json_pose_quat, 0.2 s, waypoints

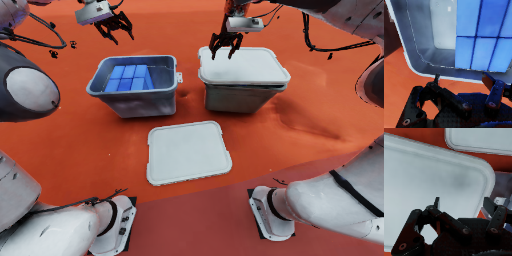R 652 -169 384, 0 6 -100, -19 98 6, 88. L 764 322 416, 26 -20 -95, -4 97 -22, 88. Camera 67 22 694, 50 -5 -86, -6 -100 2
{"right": {"position": [0.652, -0.169, 0.384], "rotation": [0.006, -0.095, 0.995, 0.032], "gripper": 0.088}, "left": {"position": [0.764, 0.322, 0.416], "rotation": [0.126, -0.035, 0.986, -0.108], "gripper": 0.088}}

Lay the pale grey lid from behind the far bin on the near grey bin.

{"right": {"position": [0.650, -0.203, 0.383], "rotation": [0.001, -0.121, 0.992, 0.042]}, "left": {"position": [0.757, 0.291, 0.419], "rotation": [0.111, -0.036, 0.984, -0.138]}}
